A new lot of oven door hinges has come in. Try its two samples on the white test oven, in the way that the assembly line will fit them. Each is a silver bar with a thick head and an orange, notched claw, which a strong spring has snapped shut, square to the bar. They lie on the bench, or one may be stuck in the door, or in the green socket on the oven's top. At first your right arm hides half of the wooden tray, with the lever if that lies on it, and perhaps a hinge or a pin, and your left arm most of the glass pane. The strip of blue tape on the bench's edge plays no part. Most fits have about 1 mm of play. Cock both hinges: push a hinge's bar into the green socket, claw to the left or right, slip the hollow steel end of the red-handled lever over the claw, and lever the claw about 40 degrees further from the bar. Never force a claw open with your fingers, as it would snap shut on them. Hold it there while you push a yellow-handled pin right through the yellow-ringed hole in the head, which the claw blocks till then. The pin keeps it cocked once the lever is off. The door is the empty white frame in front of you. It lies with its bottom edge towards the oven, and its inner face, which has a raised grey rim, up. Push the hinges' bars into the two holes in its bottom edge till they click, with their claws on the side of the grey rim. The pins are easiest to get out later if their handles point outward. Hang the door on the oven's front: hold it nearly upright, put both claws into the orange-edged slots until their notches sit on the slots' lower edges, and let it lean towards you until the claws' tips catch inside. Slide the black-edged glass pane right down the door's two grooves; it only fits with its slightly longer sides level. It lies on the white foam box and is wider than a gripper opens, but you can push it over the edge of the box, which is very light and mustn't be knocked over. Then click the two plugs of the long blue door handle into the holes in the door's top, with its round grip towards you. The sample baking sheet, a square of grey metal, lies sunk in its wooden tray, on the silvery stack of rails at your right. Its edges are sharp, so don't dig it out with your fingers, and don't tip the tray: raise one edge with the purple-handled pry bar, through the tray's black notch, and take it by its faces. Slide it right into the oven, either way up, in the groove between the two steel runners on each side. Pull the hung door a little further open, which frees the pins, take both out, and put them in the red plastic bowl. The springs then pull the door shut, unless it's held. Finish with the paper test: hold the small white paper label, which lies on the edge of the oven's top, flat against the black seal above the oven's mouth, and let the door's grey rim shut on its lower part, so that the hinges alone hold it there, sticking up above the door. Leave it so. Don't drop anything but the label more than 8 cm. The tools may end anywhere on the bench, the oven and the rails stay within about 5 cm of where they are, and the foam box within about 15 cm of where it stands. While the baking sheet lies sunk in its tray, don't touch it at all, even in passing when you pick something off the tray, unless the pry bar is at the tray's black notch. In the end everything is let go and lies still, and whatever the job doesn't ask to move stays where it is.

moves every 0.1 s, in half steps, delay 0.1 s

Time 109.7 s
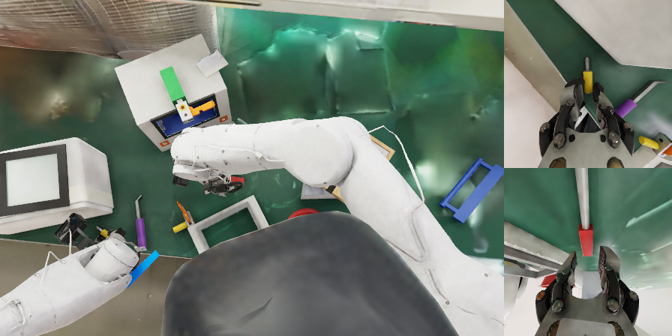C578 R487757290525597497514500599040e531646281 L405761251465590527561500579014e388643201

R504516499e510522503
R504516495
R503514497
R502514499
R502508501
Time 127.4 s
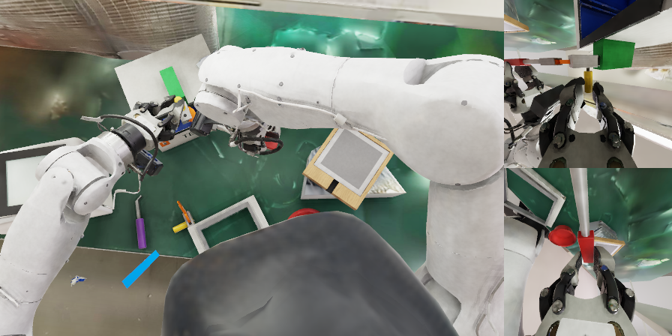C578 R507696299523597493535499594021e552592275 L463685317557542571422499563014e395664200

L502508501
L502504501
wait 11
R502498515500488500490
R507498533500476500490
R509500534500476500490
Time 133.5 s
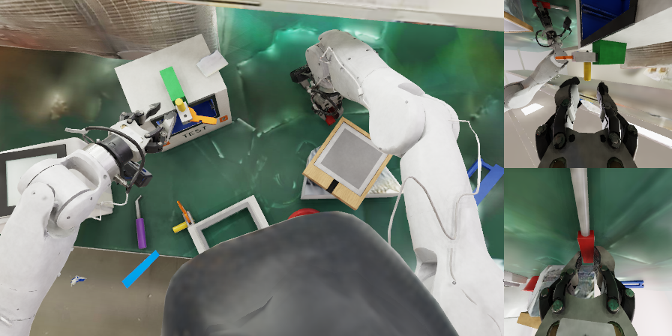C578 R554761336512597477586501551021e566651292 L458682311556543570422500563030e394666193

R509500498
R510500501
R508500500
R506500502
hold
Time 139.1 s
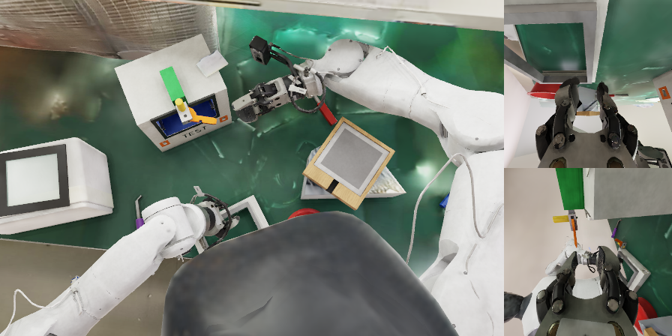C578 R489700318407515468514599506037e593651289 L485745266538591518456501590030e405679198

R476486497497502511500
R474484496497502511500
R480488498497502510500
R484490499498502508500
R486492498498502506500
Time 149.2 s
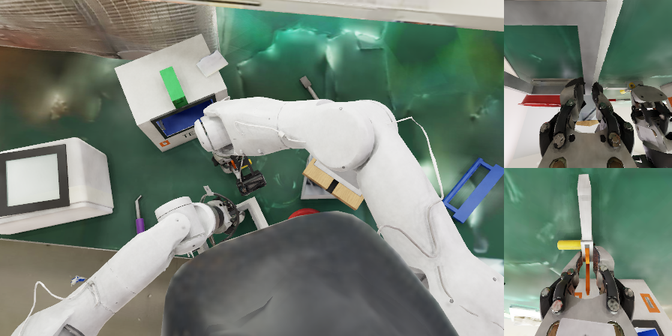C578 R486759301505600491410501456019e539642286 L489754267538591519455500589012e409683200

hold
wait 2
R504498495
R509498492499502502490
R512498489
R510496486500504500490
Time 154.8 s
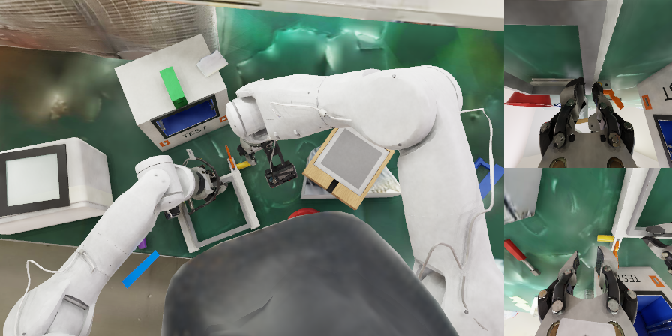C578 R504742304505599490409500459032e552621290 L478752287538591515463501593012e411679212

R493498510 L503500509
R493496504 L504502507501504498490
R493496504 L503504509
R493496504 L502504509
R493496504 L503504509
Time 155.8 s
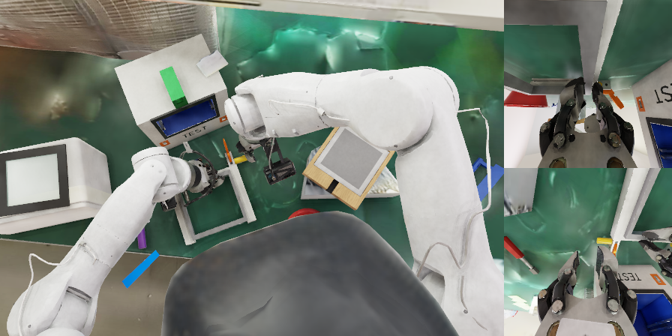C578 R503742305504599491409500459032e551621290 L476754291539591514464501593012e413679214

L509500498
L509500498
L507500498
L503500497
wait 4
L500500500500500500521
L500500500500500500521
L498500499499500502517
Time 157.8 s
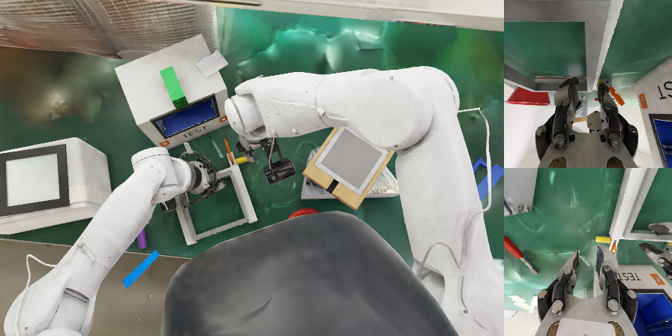C578 R503742305504599491409500459032e551621290 L475748289540591514465501594032e410677213

L479468479515516519500
L493488469516522522500
L491496468518524522500
L491498466516526522500
L490500464515528521500
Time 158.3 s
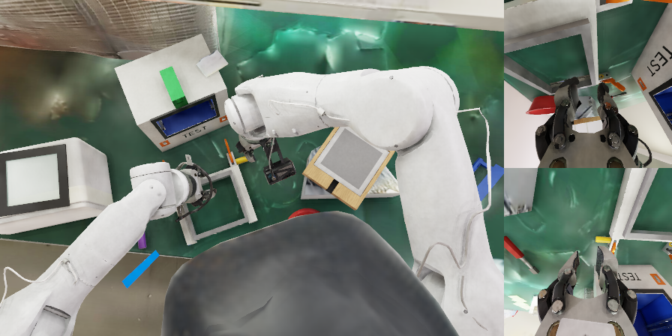C578 R503742305504599491409500459032e551621290 L471744284526594522482482597032e404673209

L488500469515528519500
L486500471514530517500e476476489
L483500472514530517500e474470490
L480498475513532519500
L480500475512532516500
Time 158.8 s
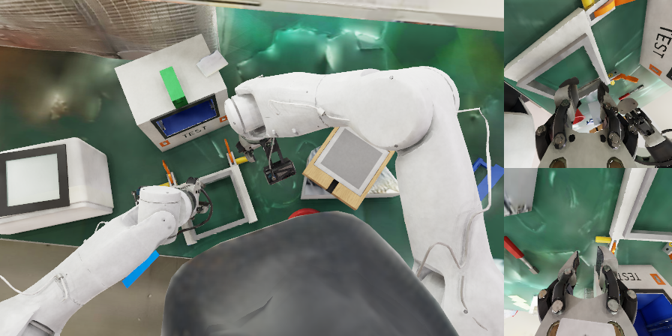C578 R503742305504599491409500459032e551621290 L466743277516594531516467593032e399668205

L478500477512532514500
L471502477512532514500
L472504475510532516500e473454492
L468506474507532517500e475450499
L465502479507534517500
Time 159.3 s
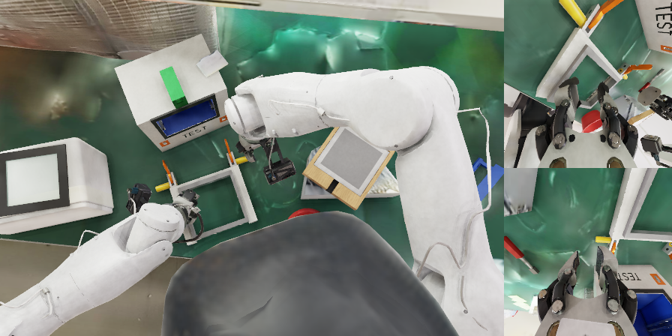C578 R503742305504599491409500459032e551621290 L461744273514592536543461582032e394662202

L459506475505532518500
L456508472502532520500
L455510470501532519500
L450510470498530520500e484450497
L448512465496530522500e487450500
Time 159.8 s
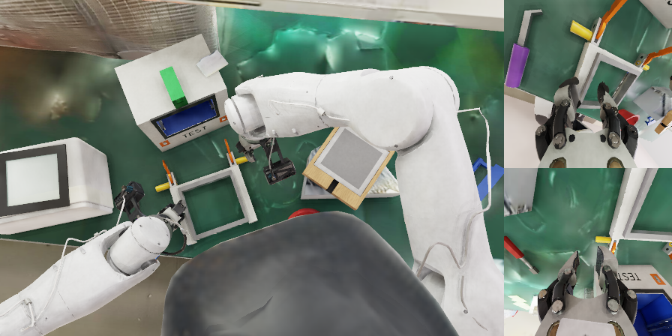C578 R503742305504599491409500459032e551621290 L451745267509593537571468562032e389652199

L445510469497532522500
L441512466496530522500
L440514463494530519500
L446514465495528517500
L451512469495522517500
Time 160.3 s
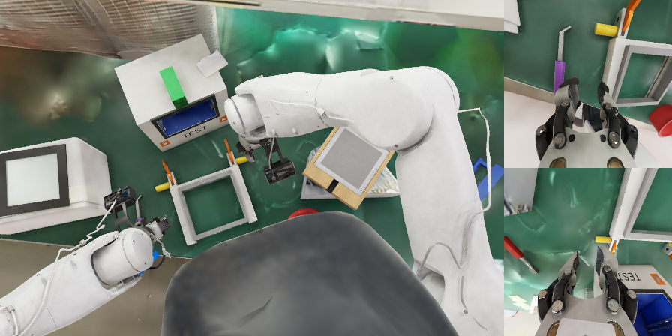C578 R503742305504599491409500459032e551621290 L438749259502595532591485539032e387642198

L461508476496518513500
L479504485496510505500
L481504488496508505500
L478504489498508508500
L479506487498508506500
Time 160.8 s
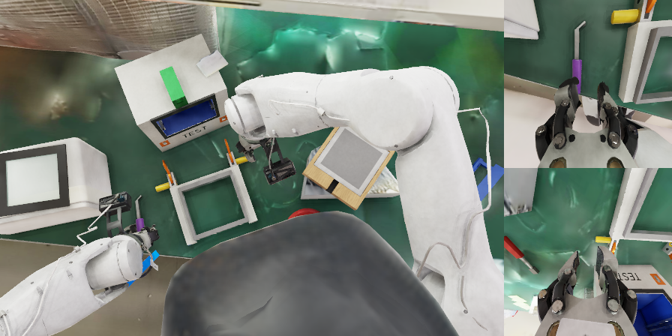C578 R503742305504599491409500459032e551621290 L431750255498595530596494527032e386638197

L483504488499506504500e501484504
L484504489499504504500e500484506
L487502494498506506500
L490502493499506504500
L490502493499506504500
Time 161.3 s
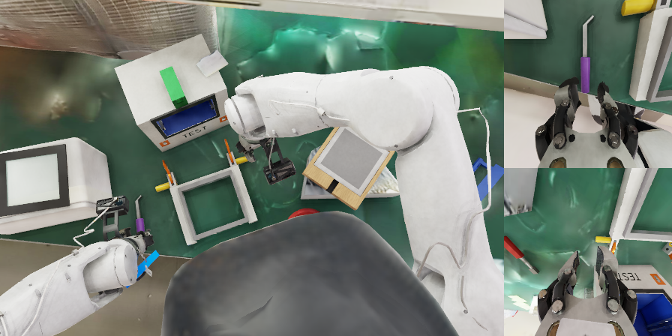C578 R503742305504599491409500459032e551621290 L427751252496596529598498521032e386635198

L490504493497504503500
L493502496
hold
hold
hold
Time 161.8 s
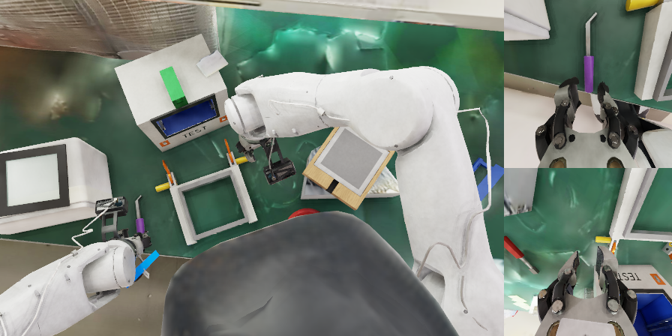C578 R503742305504599491409500459032e551621290 L426752251495596528598500519032e386635199

L499516502
L500528506
L503532505
L501522502
L499518502
L501516504
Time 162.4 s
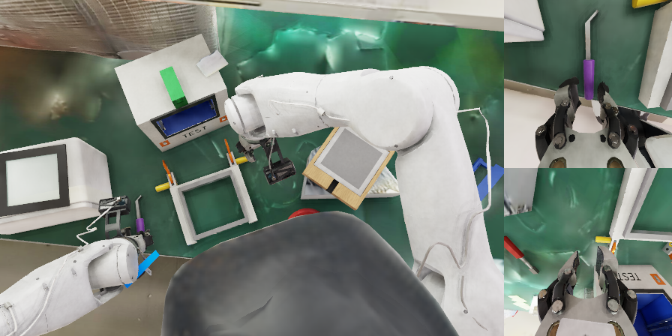C578 R503742305504599491409500459032e551621290 L425757253495596528598500519032e387638202

L501514502
L501512502
L501512502
L501514504
L501512502
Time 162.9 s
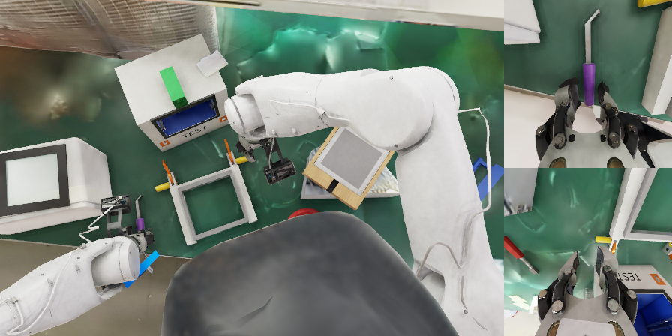C578 R503742305504599491409500459032e551621290 L425761254495596528598500518032e388640203

L502506501500498500468
L502502499500498500468
L500502500500498500481
L502500501501500498481
L501500498500500500481
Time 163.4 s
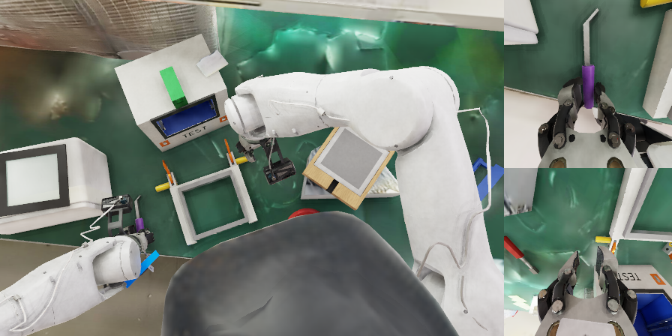C578 R503742305504599491409500459032e551621290 L426761254495596528598500519020e388640204

hold
hold
hold
hold
R501492498500508508500 L510472501497500495490
R501484496499516516500 L518444501496500493490
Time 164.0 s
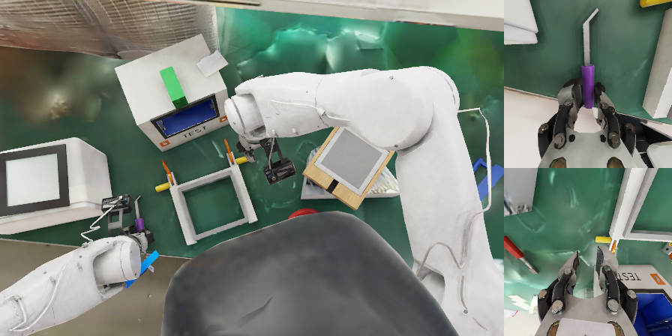C578 R503742305503600491409499460032e552621290 L426761253495596527598500519020e388640204

R504482495499518518500 L520432510498500493490
R502482492499516518500 L534442510493500488490
R502482492499516518500 L551448511489500482490
R504480495497518518500 L558450515489500480490
R501488496498512512500 L538468513495502488490
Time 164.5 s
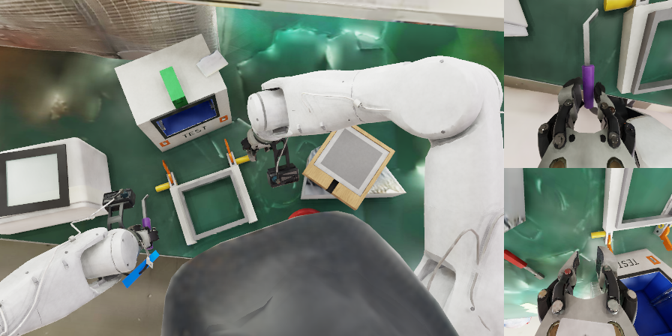C578 R503737304486599491405484474032e565619291 L435747254506598519597490521020e387633202

R503488497498510512500 L540470512493502488490
R502486494497514516500 L556466508489502482490
R505484497499518518500 L564458517489502480490e506502516
R503488497499510510500 L538474512493500488490e502504507
R506488495499510510496 L541478508493500488490
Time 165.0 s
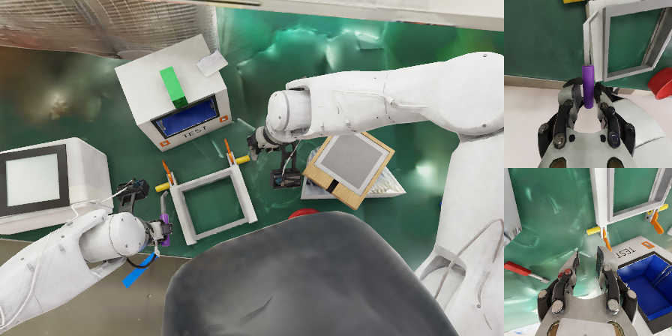C578 R504734304472596492405471486032e578619291 L448739256521597510595477522020e388631205

R505486497497514516500 L557474505488502484490
R507486496497518518500 L570466511487504479490
R507490498499512510500 L543478509493502488490
R507490496498510512500 L542480506493502488490
R508488500499514516500 L558474503488502484490
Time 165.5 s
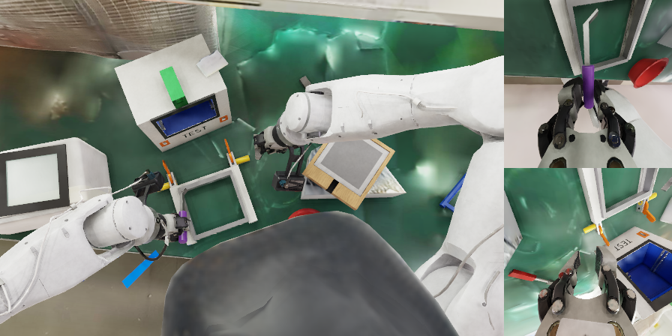C578 R505731303461592495408460496028e587620290 L460733256534594501591467523020e390632209

R515490500497518518500 L569468506487502479490e511520524
R509494497497510510500 L543480504493502488490e505518512
R511494499499510510500 L543480503491502487490
R512488502499514516500e553520483 L558472501487502481490
R519490499499516518500e563524477 L570466504487502479490
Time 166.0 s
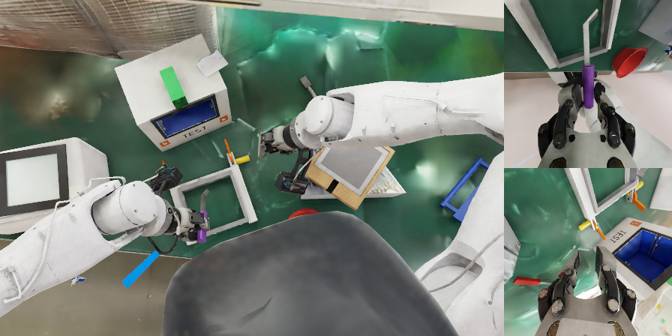C578 R508728304447585500415447508028e598622286 L475726256549587490585455527020e392635215

R511494497498510512500 L541480504493502488490
R514496496497510511495 L543478503493502488490
R519492499499514518495 L556472500487502481490
R525492499499516518500 L569464500486504477490e518530524
R528492496499516518500 L566468503485502479490e520534523
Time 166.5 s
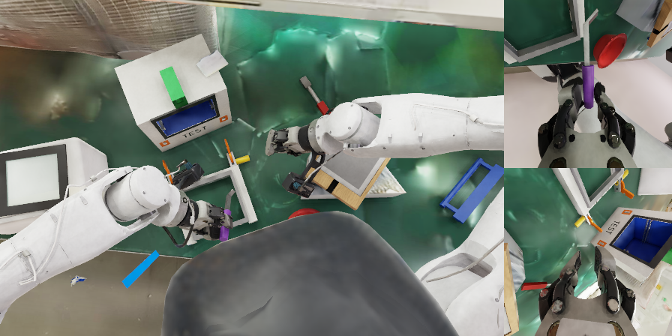C578 R511726304437577506424437516024e610626281 L487720256560578482579446530020e396638220

R530490498498516520500 L570466504485500479490
R532492497498516520500 L566468503485502479490
R535490494498516520495 L567470506486502477490
R540488491497514522495 L569474508486500477490
R540488491497514522500 L569476508485500479490
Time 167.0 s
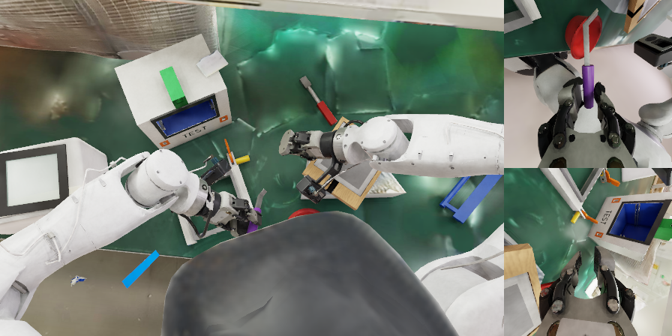C578 R518723303425564515440424526021e623633270 L504712257574562472568436537020e402645226

R543486488498516520500 L570482511485500479490
R546484480498514520500 L572484511485498479490e541552523
R548482481497514522500 L574486512485498479490e544556520
R550482480497516522500 L575488514486498477490
R553480476497516522500 L575492516486498477490
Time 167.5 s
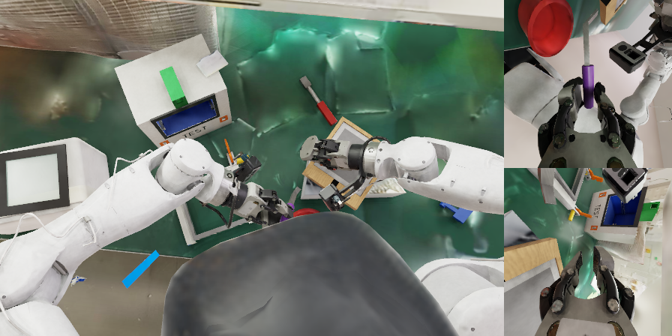C578 R531718298416548524461414533020e637644245 L524707260585541466553430548020e413656233

R554478474499516523500e518534376 L574496518485498479490
R538490484500510515500e508508431 L547498512491500487490
R541496475497510511500 L537510509494500492490
R553488470497512518500 L538524513493498489490
R565488463497516522500 L547530510491498487490e558546503
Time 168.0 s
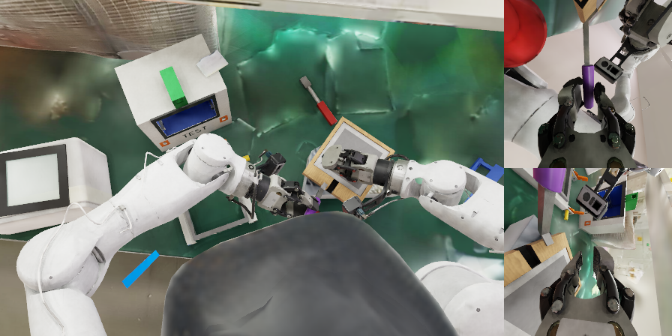C578 R542713292411533532480409537020e641651220 L536709264590527465543428554020e423664236

R544498480499510510500 L527522506493500494490e536532498
R546504480497508510500e498486466 L511504503
R556498475499510518500e496484463 L503496503
R570510469496514520500
R570518475498512520500
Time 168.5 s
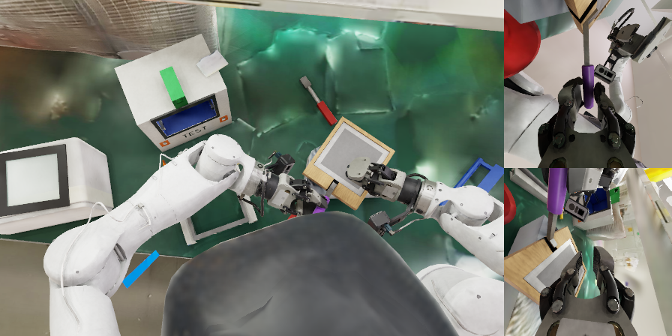C578 R554711286410520540496408538020e639650207 L540712265590524464541428556020e429669237

R572524482499510523500
R567526487500510521500
R542518494499506510500
R532518497500504508500e501512511
R532516499502502513500
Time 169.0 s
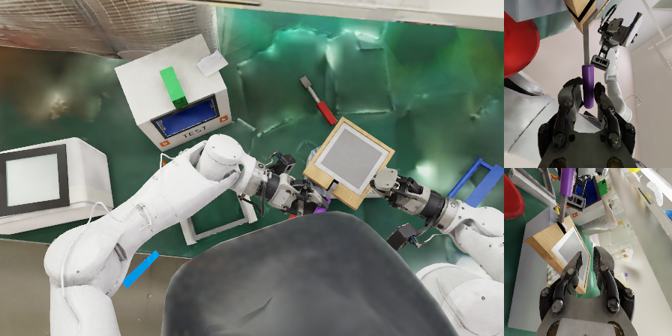C578 R569715283412504547515408537020e637653202 L540711265590524464541428556020e429669237

R530522498501502511500
R525516501500502506500
R520512502500502506500
R516510501500502506500
R513508500
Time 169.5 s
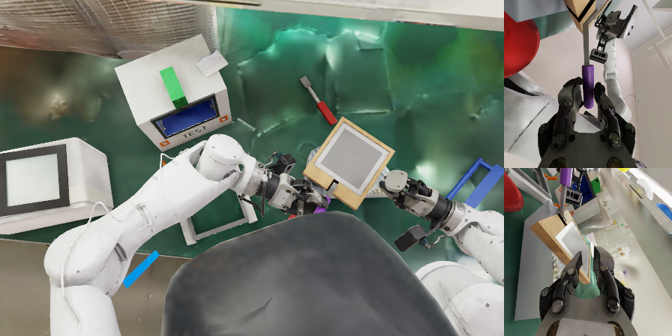C578 R575719282412498548522409536020e637657204 L540711265590524464541428556020e429669237

R513506500501500504500
R513506500
R512508502501502504500
R510506501
R506504500
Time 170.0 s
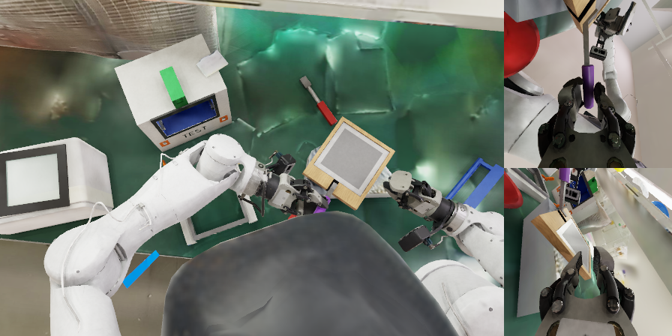C578 R578720282413494548526410535020e636660204 L540711265590524464541428556020e429669237

hold
hold
hold
L499512502502500499490
L500524506505498497490
L502528507
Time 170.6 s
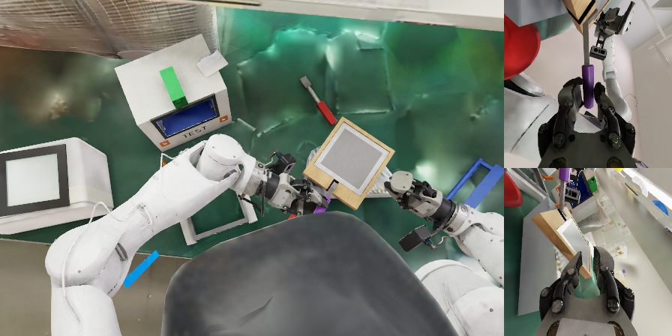C578 R578720282413494548526410535020e636661204 L540713265591523464540427555020e430669237

L503526505
L509516511
L512510516
L512492514
L509480513
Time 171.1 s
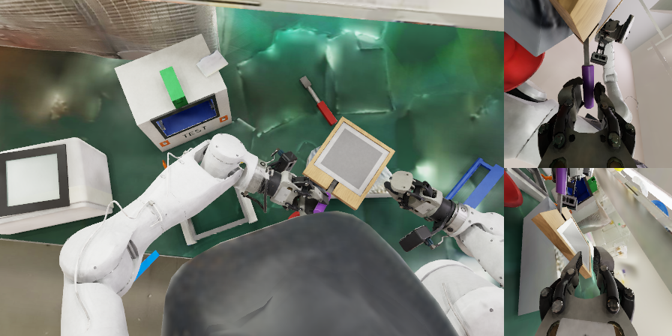C578 R578720282413494548526410535020e636661204 L542717267591523465540427555020e434671238

L505466512
L506458508
L504454507
L503456511
L504458514e497494503
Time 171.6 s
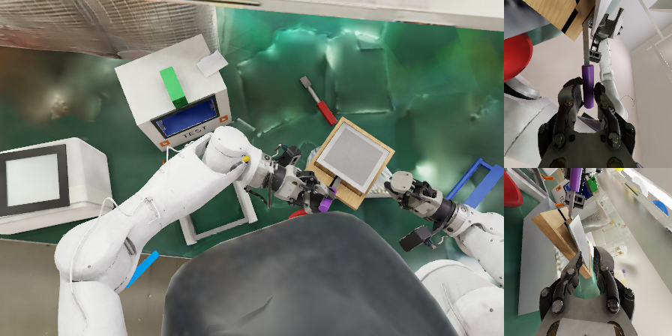C578 R578720282413494548526410535020e636661204 L543709269591523465540427555020e434668239

L506458514e501496502
L505472510
L501490504
hold
hold
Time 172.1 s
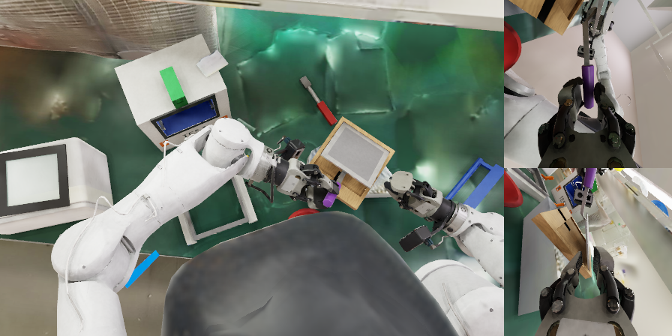C578 R578720282413494548526410535020e636661204 L544703271591523465540427555020e433667240

R485502508
R473502515502500501500
R466498515
R478496510
R483496507
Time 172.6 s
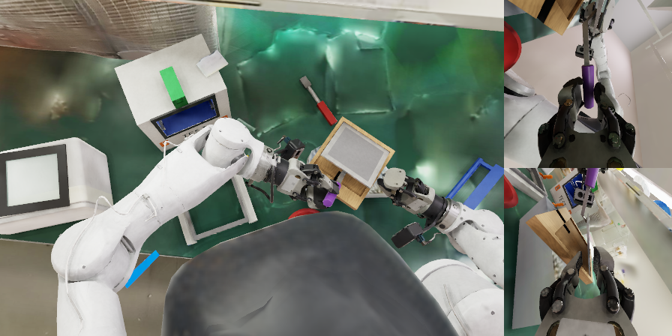C578 R574721285413493549526410535020e635663205 L544703271591523465540427555020e433667240

R485498508
R483498507
R485498508
R485498508
R485498508
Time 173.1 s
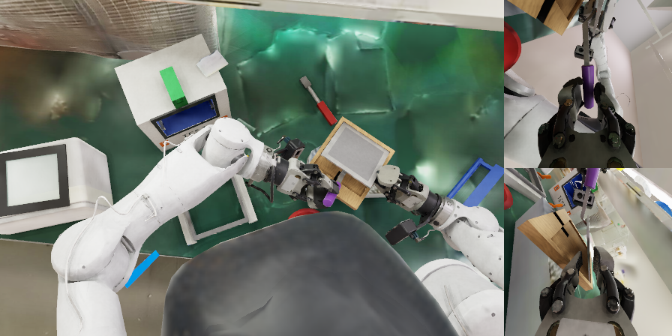C578 R570720287413493549526410534020e635663206 L544702271591523465540427555020e433667240

R486498506
R491498503501500498481
R496498501501500498481
R498498499500498500491
hold
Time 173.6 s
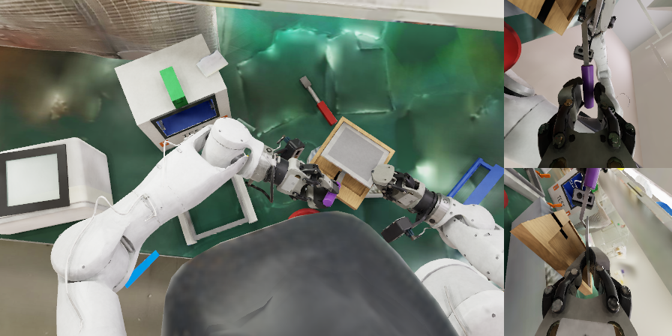C578 R569720287413494549526410534004e635664207 L544702271591523465540427555020e433667240

hold
hold
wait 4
L479504479502502501490
L459508456503502503490
L466510467
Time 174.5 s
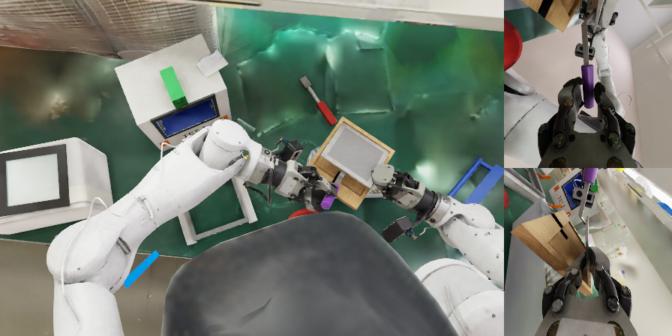C578 R569720287413494548526410535004e635663207 L542702269591524465540426554020e430666239

R500498500 L458514479505500512490
R500496500 L441520487509500519490
R500496500 L430522491510500522490
R499474502 L431522492512502522490
R499454504 L429522493512502522490e457482477
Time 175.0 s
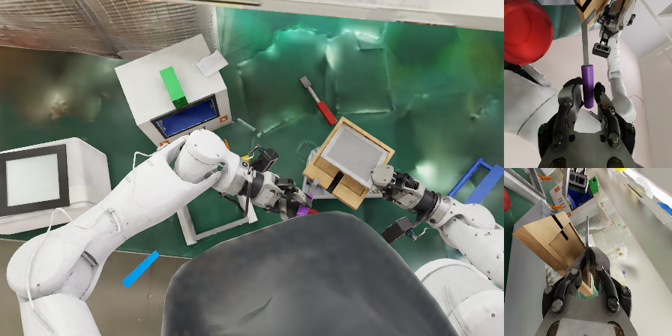C578 R568719287412494548525410535004e636663207 L528706265587538467550429549020e418663234

R499442504 L426522495512502522490e457482475
R499464502 L457510496507500512490
R478476504502502494496 L457514496508500515490
R458478508499504489496 L442522493511502520490
R446468507498502491496 L426526495511500524490
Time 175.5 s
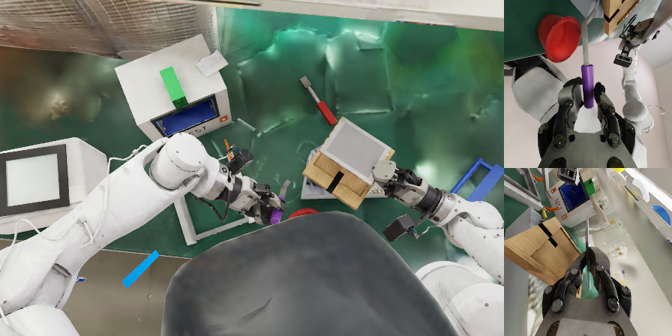C578 R565711288413497549523409535004e638656205 L514711264578554470562434542020e409658229

R467478505 L456516495506500514490
R459486504502500494496e507486517 L457518496506500514490
R445492511502502488496e510486524 L442526493509502519490
R427486507502500488496 L426530495511500524490
R455488503500502494496 L455518497508500515490
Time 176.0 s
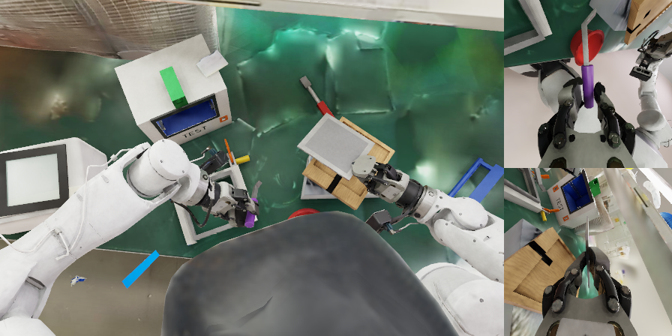C578 R551708290414507550514408536004e639653208 L497717263566571476574443536020e402651224

R453488503501502496496 L457520496508500515490
R442494506503502490496 L442528493511500520490
R425490505505500491496 L427532493510500524490
R451488504e505502539 L456520495506500514490
R451492502503502497496e503504547 L456518493508500515490
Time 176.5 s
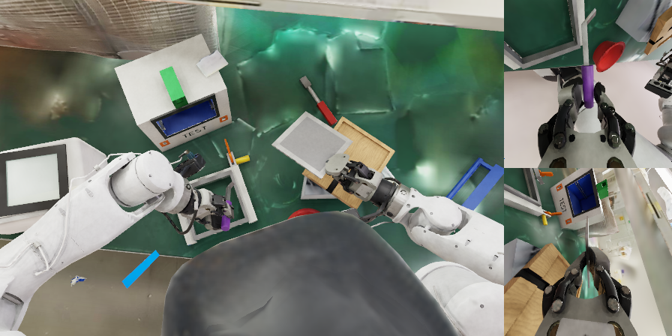C578 R539708291415512552508407535004e640654214 L486722262556581482581451532020e397647220

R443498504504504493496 L442526491511502520490
R427494499504502493496 L430530491512500522490
R451490502 L454520494506500514490
R449490502506502500496 L454520493506500514490
R440502505507506496496 L440528492511502518490
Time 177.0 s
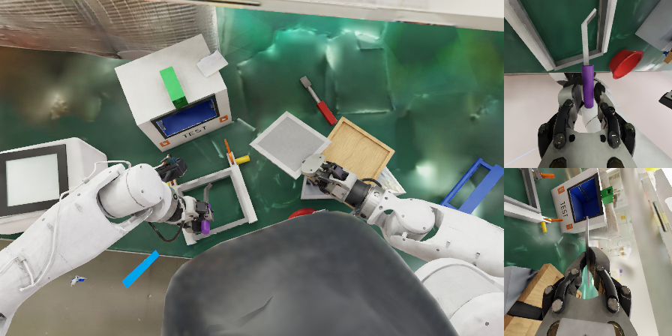C578 R525709291418517555502405533004e638661223 L472728261542590489588462527020e393643214

R428498503506506495496e464584495 L428532489515500521490
R450488506e474556496 L455520491509500513490
R451490504506504502496 L457520491509502513490
R443504504509506498496 L441528495513502519490
R430506502508508500496 L430532491513502521490
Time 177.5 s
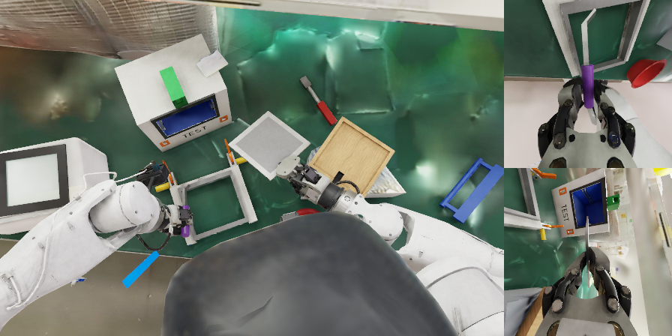C578 R512711290421519558498404529004e631675222 L459733260529596499593472522020e390641209

R455500505506506502496 L455522491507502512490
R453502503506506502496 L456522493509502513490
R444512504511508499496 L443530495516502517490
R432516498510508501496 L432536490515500519490
R456508501506506502496 L458526487507500511490
